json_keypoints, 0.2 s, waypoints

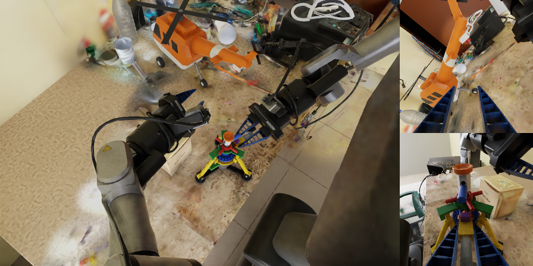R 241 -104 118, 36 87 -35, 92 -39 -1, 21. L 394 -113 192, 0 -98 -17, -71 13 -70, 36. Camera 156 215 733, 27 -40 -88, -82 -57 0
{"right": {"points": [198.0, -207.5, 159.5, 222.4, -95.7, 117.9, 260.1, -111.5, 117.6]}, "left": {"points": [394.7, 4.8, 212.4, 374.2, -109.9, 172.0, 414.1, -116.9, 211.3]}}

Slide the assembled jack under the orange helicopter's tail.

{"right": {"points": [185.0, -264.0, 161.4, 232.7, -161.6, 119.8, 250.0, -171.7, 119.6]}, "left": {"points": [394.6, 4.8, 212.7, 374.4, -109.9, 172.2, 414.3, -117.0, 211.9]}}
